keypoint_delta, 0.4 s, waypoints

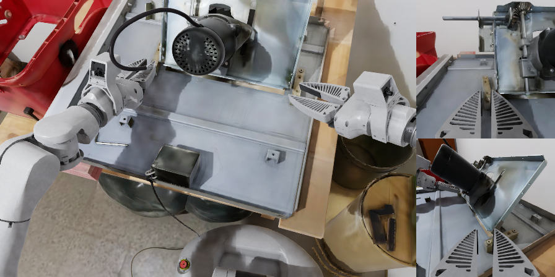R 154 623 408, -65 42 63, 69 0 72, 32. L -211 637 525, 29 45 84, 94 1 -33, 19. Camera 827, -8 90 44, 100 9 0

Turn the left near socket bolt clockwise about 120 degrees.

R500500500497500497503500503 L517499494477501513465501504
